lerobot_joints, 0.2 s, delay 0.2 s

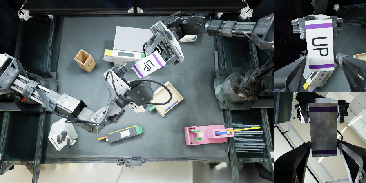R joints -31 6 27 111 97 26, 0 -61 366, -77 54 35, -64 -60 -49, 48. L joints -27 14 -11 71 81 -58, -22 -21 346, 76 -55 -34, -64 -59 -49, 58. Camera -236 -4 906, 25 0 -97, -1 -100 0
{"right_j1.pos": -30.8, "right_j2.pos": 5.8, "right_j3.pos": 27.1, "right_j4.pos": 110.5, "right_j5.pos": 97.1, "right_j6.pos": 25.6, "right_grip.pos": 79, "left_j1.pos": -26.9, "left_j2.pos": 13.5, "left_j3.pos": -11.2, "left_j4.pos": 70.5, "left_j5.pos": 81.0, "left_j6.pos": -58.1, "left_grip.pos": 96}

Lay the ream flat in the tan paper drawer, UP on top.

{"right_j1.pos": -30.8, "right_j2.pos": 5.8, "right_j3.pos": 27.1, "right_j4.pos": 110.5, "right_j5.pos": 97.1, "right_j6.pos": 25.6, "right_grip.pos": 7, "left_j1.pos": -26.7, "left_j2.pos": 13.7, "left_j3.pos": -11.1, "left_j4.pos": 70.6, "left_j5.pos": 80.9, "left_j6.pos": -58.2, "left_grip.pos": 91}
